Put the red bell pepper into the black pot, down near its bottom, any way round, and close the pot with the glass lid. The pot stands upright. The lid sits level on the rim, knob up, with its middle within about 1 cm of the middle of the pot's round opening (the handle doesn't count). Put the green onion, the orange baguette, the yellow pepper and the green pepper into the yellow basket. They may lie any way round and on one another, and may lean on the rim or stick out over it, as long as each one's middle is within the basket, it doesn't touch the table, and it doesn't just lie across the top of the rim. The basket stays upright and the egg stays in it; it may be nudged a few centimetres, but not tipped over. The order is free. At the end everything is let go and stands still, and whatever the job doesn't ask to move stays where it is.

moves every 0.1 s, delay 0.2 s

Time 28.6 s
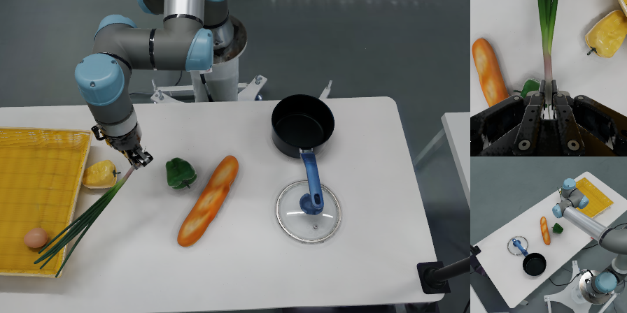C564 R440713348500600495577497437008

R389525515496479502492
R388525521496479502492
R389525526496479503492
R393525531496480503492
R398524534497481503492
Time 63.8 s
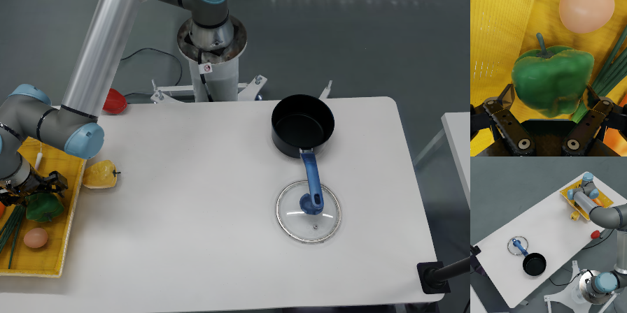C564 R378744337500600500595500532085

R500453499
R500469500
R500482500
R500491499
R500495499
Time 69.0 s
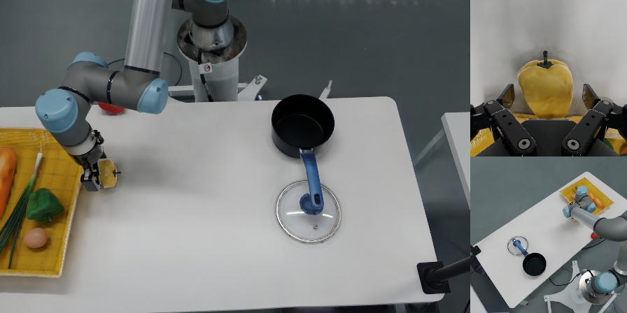C564 R412744356500600500493500600085

R500515500
R500510500501500500460
R499507500501500500460
R499505500500500500460
R499503500
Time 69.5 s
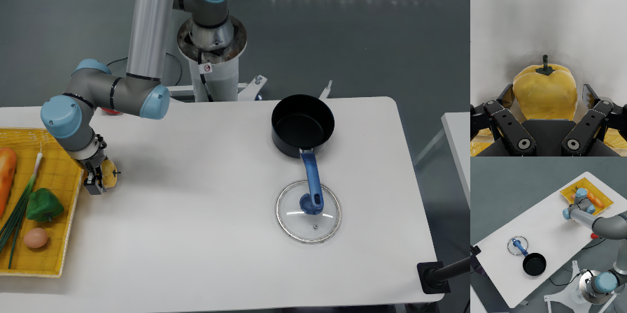C564 R412749356500600500493500600085

R499502500500500500460
R500502501500500500460
R500502501501500500460
R500502501501500500460
R500502501
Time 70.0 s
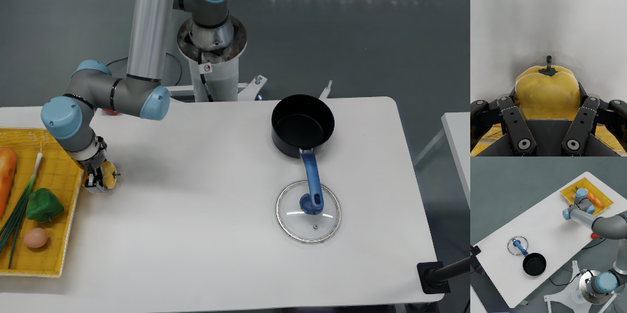C564 R412749356500600499493501600067

R500502501
R500502501
R500502501
R519489507
R538477513
R537461513
R529449510
R517441506
R509437503
R492428502
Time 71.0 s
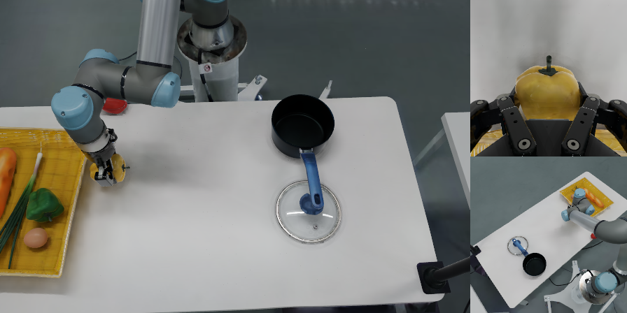C564 R420741359500600500493500600067

R479422502
R458424504
R442428506
R450447505
R463464504
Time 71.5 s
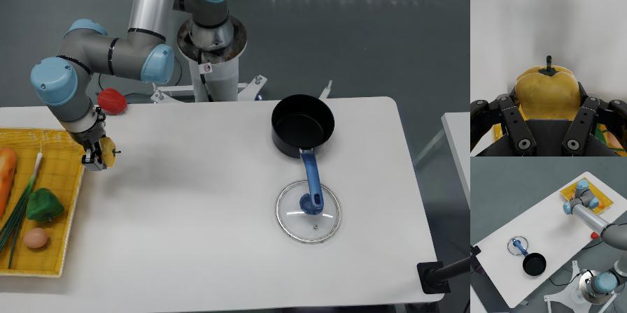C564 R417721359500600501492499600067

R478480502
R488489501
R494495500
R497497500
R498499500
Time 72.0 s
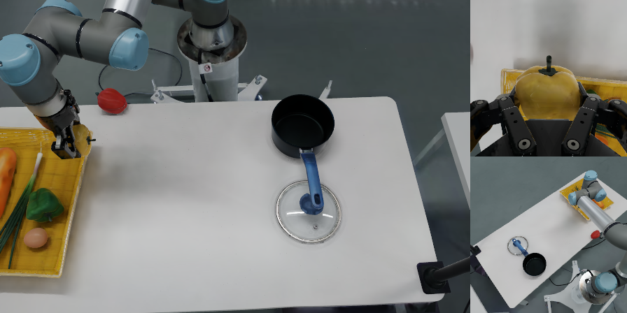C564 R407710361500600500493500600067

hold
hold
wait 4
R486516499
R453552499
R421587505
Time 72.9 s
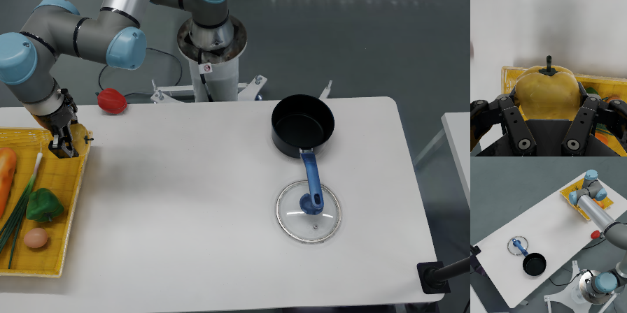C564 R406709361500600500493500600067

R427580506
R430579510
R452554510
R470535507
R483520505
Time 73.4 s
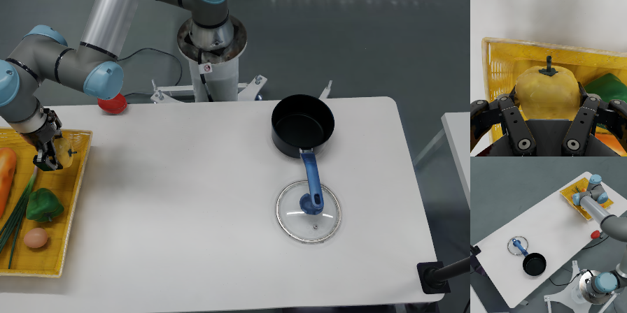C564 R388729361499600500493500600067

R492510503
R496505502
R499502501
hold
hold
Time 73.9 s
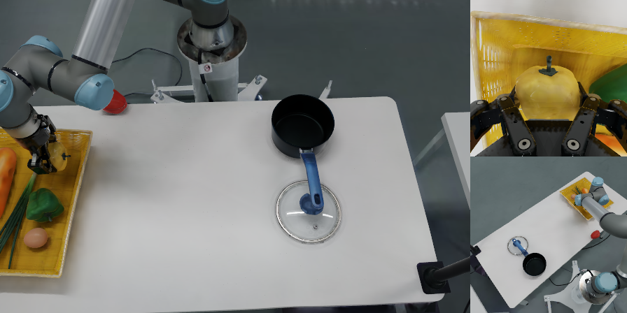C564 R382736363499600500493500600067

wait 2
R500505500
R500511500
R500517500
R500521500
R500523500
R500524500
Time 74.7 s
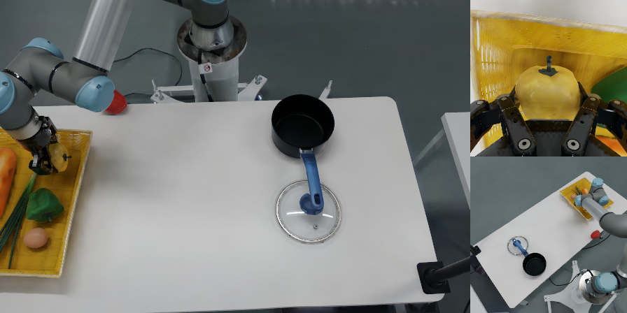C564 R382738363500600500493500600067

R500521500
R500517500
R500513500
R500508500500500500518
R500505500500500500518
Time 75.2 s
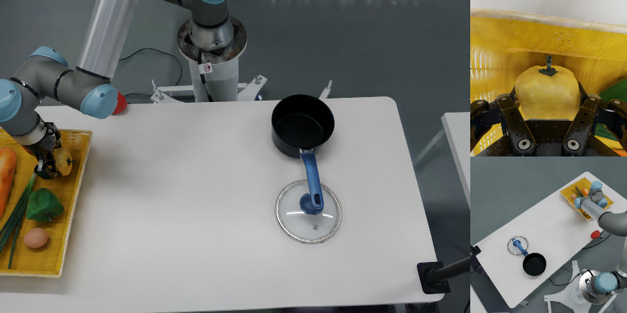C564 R382744363500600500493500600067

R500503500500500500518
R500501500500500500518
R500501500500500500518
hold
hold
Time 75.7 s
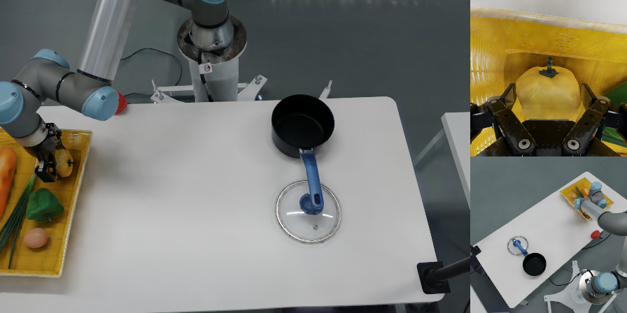C564 R382746363500600500493500600083

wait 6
R500475500
R500451500
R504429510
R509415519
R509432519
R507452515
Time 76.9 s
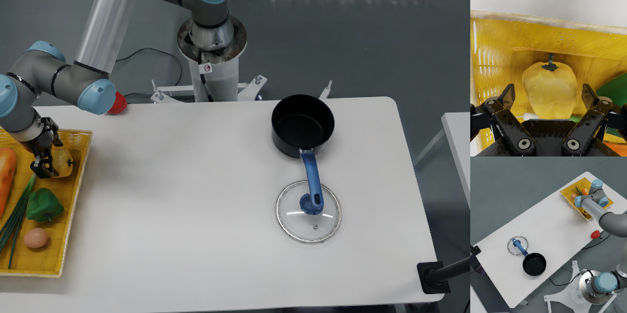C564 R383738364500600501493499600084

R505472509
R502485504
R501491502
R501495500
R500497500
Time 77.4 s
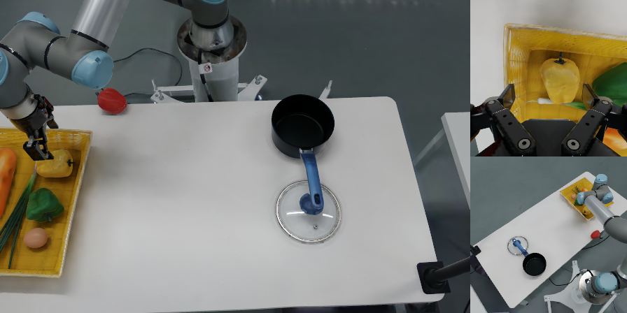C564 R384724368500600501493499600084

R500498499
hold
hold
hold
hold
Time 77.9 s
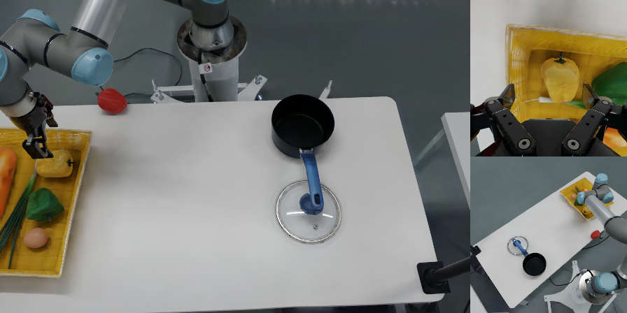C564 R385723368500600500493500600084

hold
R502502505
R509504519
R520507540
R532511565
R543516587
R551523603
R554528612
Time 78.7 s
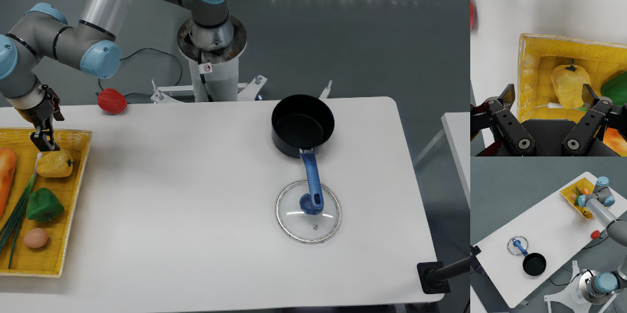C564 R389724376500600500493500600084

R542524588
R540526585
R535525575
R529522562
R521516544
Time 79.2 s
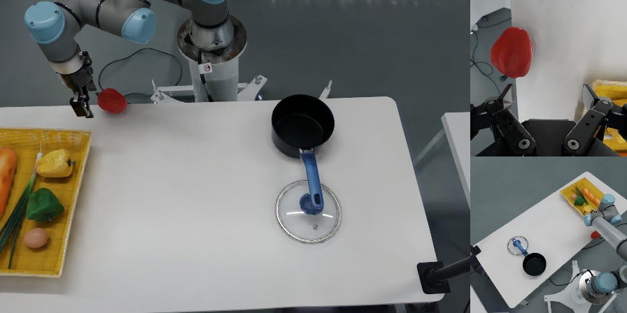C564 R403731404500600500493500600084

R513511528
R507506515
R504504508
R502502504
R501502503
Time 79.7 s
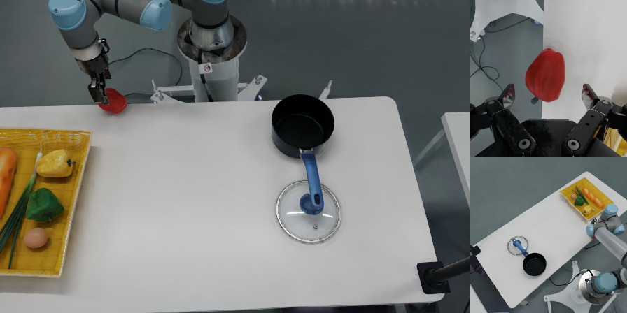C564 R409735417500600500493500600084

R501501502
hold
hold
hold
hold
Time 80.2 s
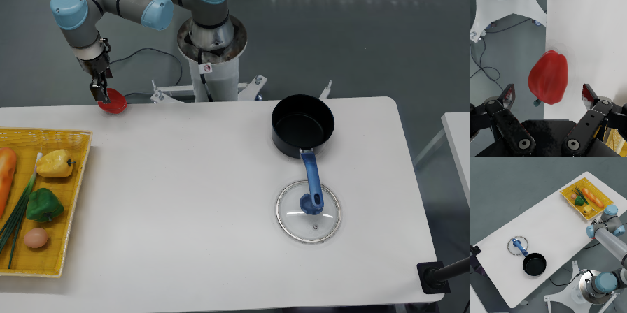C564 R409735418500600500493500600084

hold
R500506499
R500512499
R500518499
R500522500
R500522500
R500522501
R500523501
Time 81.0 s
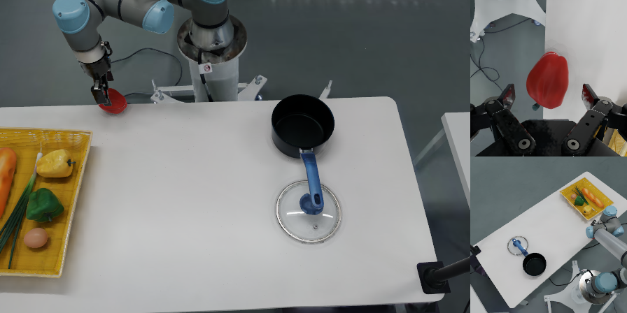C564 R409739417500600500493500600084

R500524501
R500525500
R500523500
R500519500
R500514501
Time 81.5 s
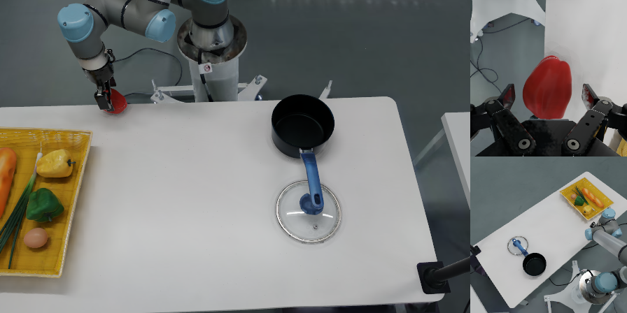C564 R409746417500600500493500600084

R500510501500500500460
R500506501500500500460
R500504500500500500460
R500502500
R500501500500500500460
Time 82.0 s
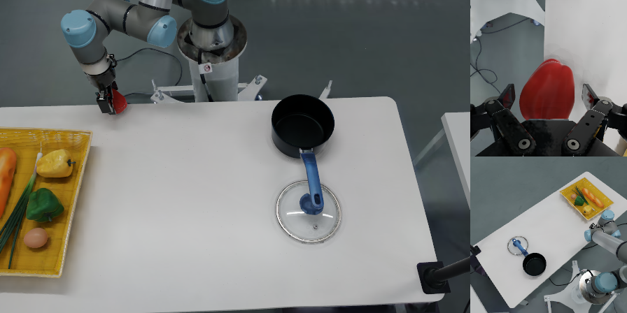C564 R409750417500600500493500600080

R500501501500500500460
R500501501500500499460
R500501501500500499460
R500501501500500499460
hold
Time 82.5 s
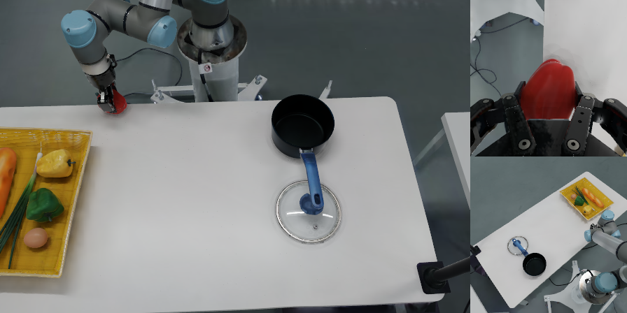C564 R409750417500600500493500600059

hold
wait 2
R500481501
R500461501
R511440499
R522424496
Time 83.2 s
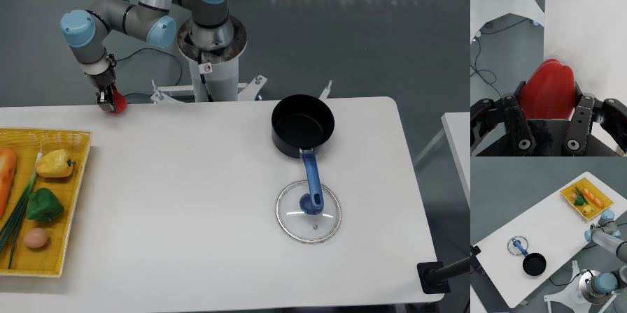C564 R409749417500600500493500600059

R542424493
R538441494
R549446492
R557449491
R566447489
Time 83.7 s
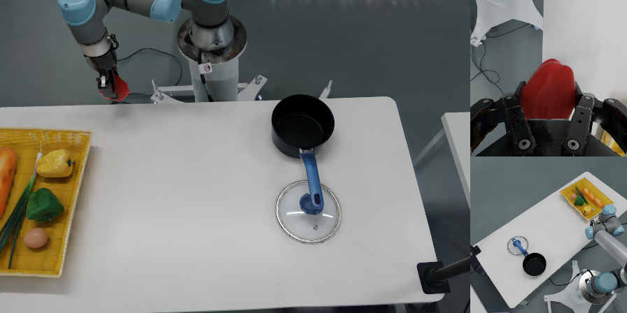C564 R417730416500600500493500600059

R554458491
R538471494
R522483497
R511491498
R505495499
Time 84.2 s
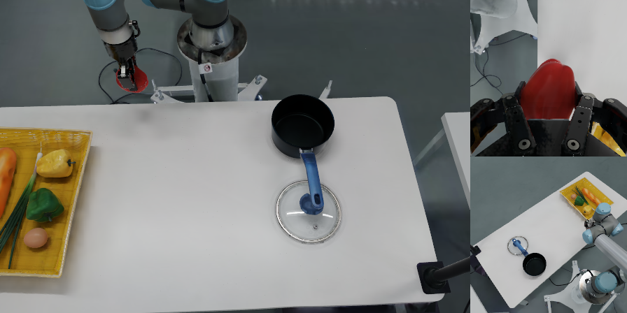C564 R433717413501600500493500600058

R502497499
R500498499
R500499500
R499499500
hold
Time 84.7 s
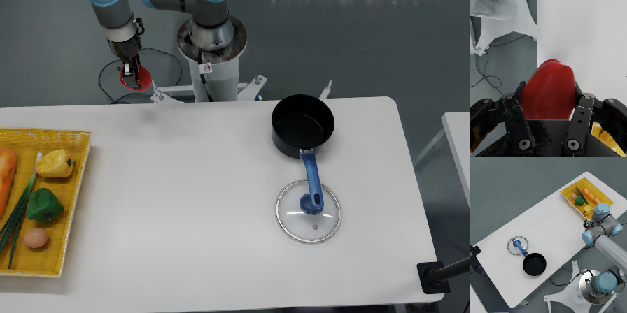C564 R435715413500600500493500600058

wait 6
R504501496
R514501487
R531502473
R552503458
R576505446
R601507438
R625509436
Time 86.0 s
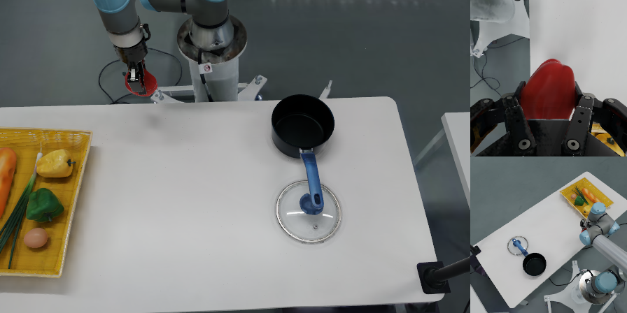C564 R441716408500600500493500600058

R603508452
R619509458
R633511467
R609509477
R626511485
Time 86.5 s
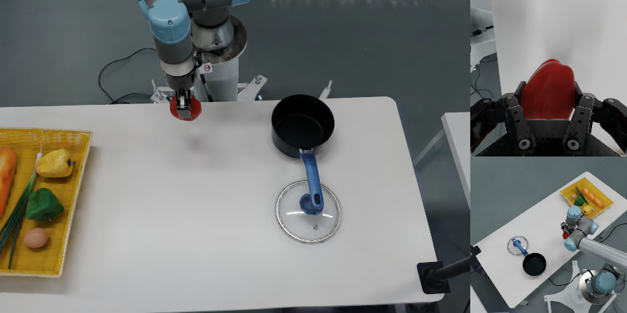C564 R472718390500600500493500600058

R636513496
R609510500
R618512510
R617512519
R617513526
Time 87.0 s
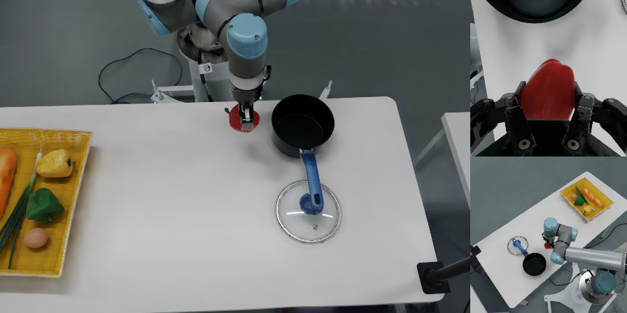C564 R509722385500600500493500600058

R606512529
R582510525
R554507519
R532504512
R517502506
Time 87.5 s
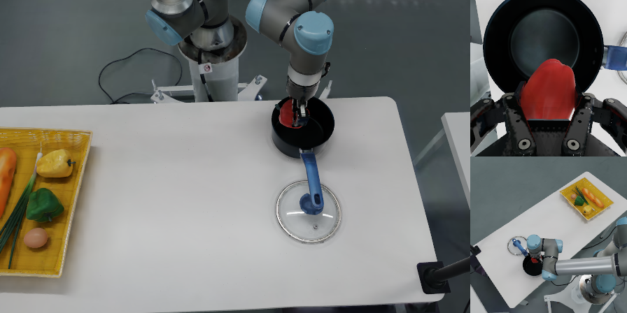C564 R541725391500600500493500600058

R508501503
R504500501
R502500501
hold
hold
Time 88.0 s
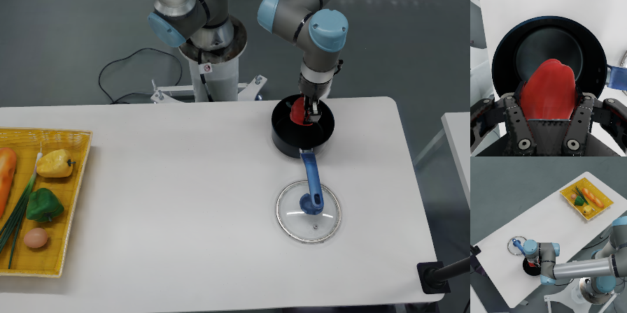C564 R547726393500600500493500600058

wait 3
R499506500
R499512500
R499518500
R499522500
R499524500
R499525500
R498526500
